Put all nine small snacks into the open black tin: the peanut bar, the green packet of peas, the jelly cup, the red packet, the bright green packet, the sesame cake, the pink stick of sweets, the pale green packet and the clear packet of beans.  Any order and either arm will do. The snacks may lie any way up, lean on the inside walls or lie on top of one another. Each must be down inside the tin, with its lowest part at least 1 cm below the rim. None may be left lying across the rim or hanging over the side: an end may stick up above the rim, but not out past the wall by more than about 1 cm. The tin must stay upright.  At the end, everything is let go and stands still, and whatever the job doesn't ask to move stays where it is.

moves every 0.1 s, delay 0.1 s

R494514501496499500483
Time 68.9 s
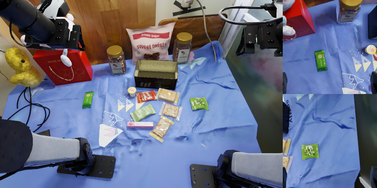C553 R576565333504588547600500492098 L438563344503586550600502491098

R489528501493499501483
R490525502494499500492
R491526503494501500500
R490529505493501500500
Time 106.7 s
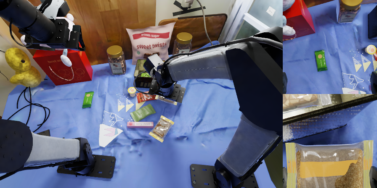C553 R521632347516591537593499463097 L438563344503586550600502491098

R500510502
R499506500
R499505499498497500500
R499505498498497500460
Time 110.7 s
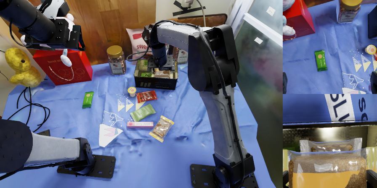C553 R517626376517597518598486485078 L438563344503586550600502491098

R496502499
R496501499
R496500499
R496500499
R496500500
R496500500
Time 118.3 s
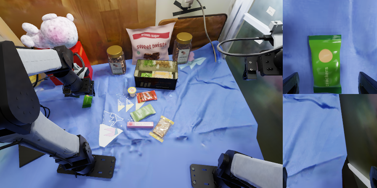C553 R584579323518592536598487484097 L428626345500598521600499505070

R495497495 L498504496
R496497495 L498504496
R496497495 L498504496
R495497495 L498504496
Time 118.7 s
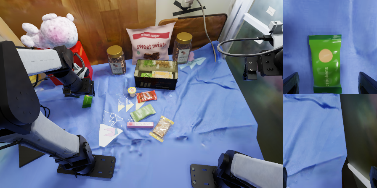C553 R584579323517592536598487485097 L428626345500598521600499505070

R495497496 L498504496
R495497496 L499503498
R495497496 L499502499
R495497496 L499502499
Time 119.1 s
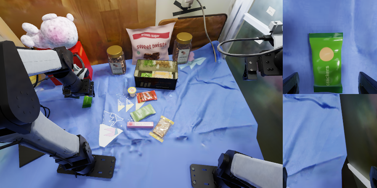C553 R584579323517592536598487485097 L427627344500598520600499506070

R495497496
R496497496
R497498498
hold
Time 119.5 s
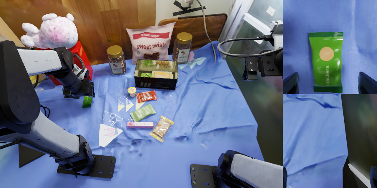C553 R583579322516591537598488486097 L427627344500598519600499506070

hold
hold
L499508501500499501500
L497515502
L498519501
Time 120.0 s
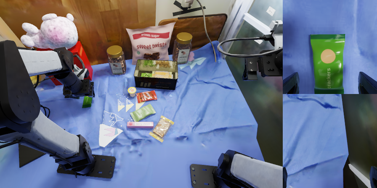C553 R583579322516591537598489486097 L427628345499598520600499507070

L499518500
L500513501
L501509501
L501506501
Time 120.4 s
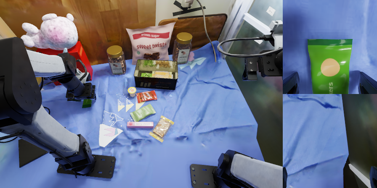C553 R583579322516592537598489486097 L426634345499598520600500507070

L501504500
L502504499499500499460
L502504498498500499460
L503504497498500499460
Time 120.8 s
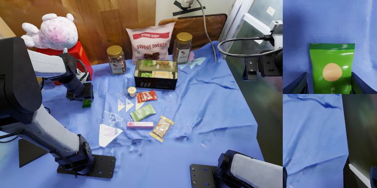C553 R583579322516592537598489486097 L426635346498598521600500508042

L502504497498500499465
L503504497498500499466
L503504497498500499466
L504480503501501500490
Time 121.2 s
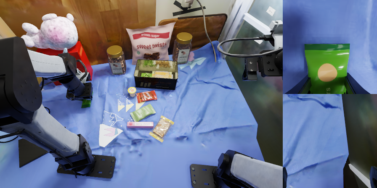C553 R583579322516592537598489486097 L426635346498598521600500508036

L506456510504501500490
L519444517505503500490
L529438530509504501490
L540455529506505501490
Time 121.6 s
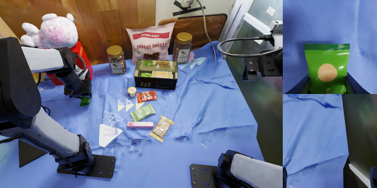C553 R583579322516592537598489486097 L429626346499599517600499507036

L542473525503503500490
L538483521501501500490
L537486520500500500490
L538482521501501500490
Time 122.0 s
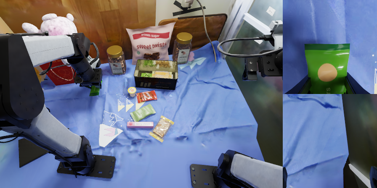C553 R583579322516592537598489486097 L442620352500599517600500502036

L539479524503501500490
L540478524504501500490
L541479523504501500490
L541480522503501500490
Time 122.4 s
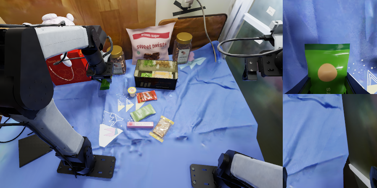C553 R583579322516592537598489486097 L454616357500599516600500499036

L541479522503501500490
L541479522503501500490
L541479521504502500490
L542479521504502500490
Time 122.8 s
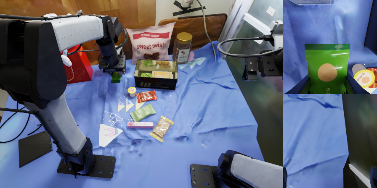C553 R583579322516592537598489486097 L464613363500599516600500497036

L543480521503502500490
L543480521503502500490
L543482521503502499490
L544482520503503499490
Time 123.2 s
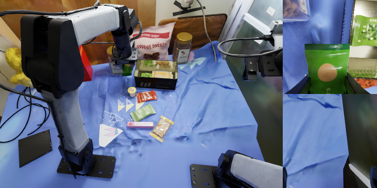C553 R583579322516592537598489486097 L477609369500599516600501494036

L544483520503503499490
L542496519504503499490
L539508518504503499490
L535515515503503499490
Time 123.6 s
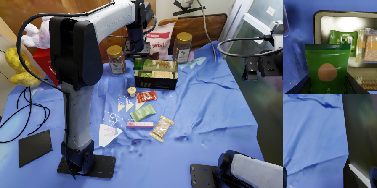C553 R583579322516592537598489486097 L491607376501599517600501491036

L524520509503502500490
L515521504502502500490
L507521497
L503521494
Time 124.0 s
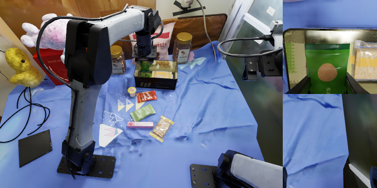C553 R583579322516592537598489486097 L497615380502598519599500490036

L504518494499502502490
L505511495
L505509497
L506510497
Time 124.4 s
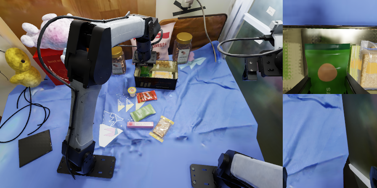C553 R583579322516592537598489486097 L497621379501598518599501490036

L507510497
L506510497500502500490
L506511497
L506510497
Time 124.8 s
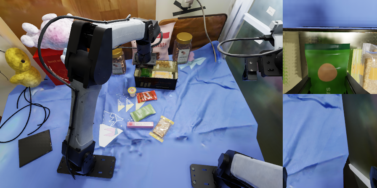C553 R583579322516592537598489486097 L497624379502598519599500490036

L507507497
L506505497
L506503496
L506503496
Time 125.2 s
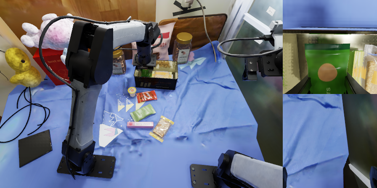C553 R583579322516592537598489486097 L497625379501598519599500490036

L506503497
L506502497
L506502497
L506502497
L506502497
L506502497
L506502497
L506502497
L506501497
L505501498
L503500499
hold
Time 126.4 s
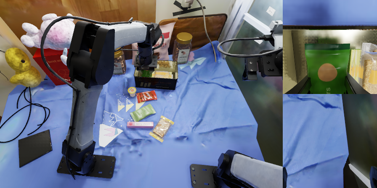C553 R583579322516592537598489486097 L498626379501598518599501489036

hold
L501499500501501500514
L501499500501501500513
L501499499500501500511
hold
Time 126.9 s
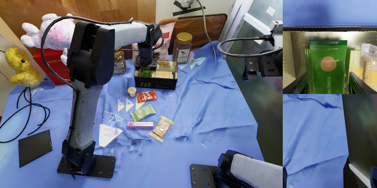C553 R583579322516592537598489486097 L498626379502598519599501488048

hold
hold
L501475502
L502451504500501499500
L506437504502509499500
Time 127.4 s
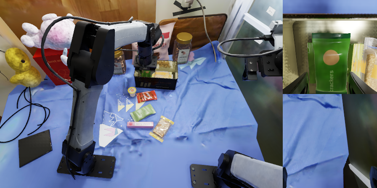C553 R583579322516592537598489486097 L497624377499599515599502488048

L507437500503516499500
L502458483500520500518
L500472472499522500518
L497476464499521501508
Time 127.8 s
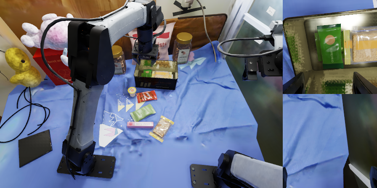C553 R583579322516592537598489486097 L497610375499599513597504476061

L497480459500521500500
L498488458500522499500
L500493468501519498500
L499497468499519499500
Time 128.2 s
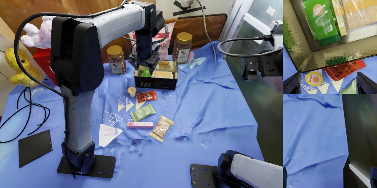C553 R583579322516592537598489486097 L496608362498600510590506457065

L499500465499520499500
L499498467499518499500
L500497465499519498500
L499498464499519498500
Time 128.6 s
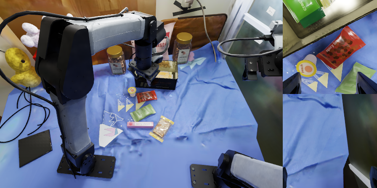C553 R583579322516592537598489486097 L495612351497600506580506441065

L499498466499517498500
L500500466499518497500
L499503465498520497500
L499502468498518497500
